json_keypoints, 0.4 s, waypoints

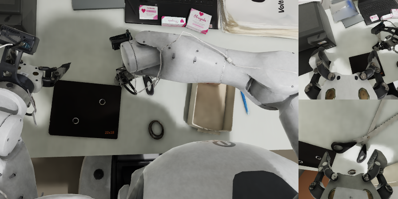R 350 89 18, 0 0 -100, 33 -94 0, 120. L 353 341 208, 78 -23 -58, -30 -95 -1, 120. Camera 143 189 861, 15 -18 -97, -2 -98 18
{"right": {"points": [349.8, 89.5, 138.1, 327.0, 155.5, 18.0, 373.6, 23.3, 18.3]}, "left": {"points": [259.8, 368.7, 277.3, 332.5, 273.8, 206.5, 374.1, 407.6, 208.5]}}

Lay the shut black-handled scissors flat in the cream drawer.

{"right": {"points": [350.1, 88.2, 125.4, 326.8, 154.2, 5.3, 374.5, 22.3, 5.5]}}
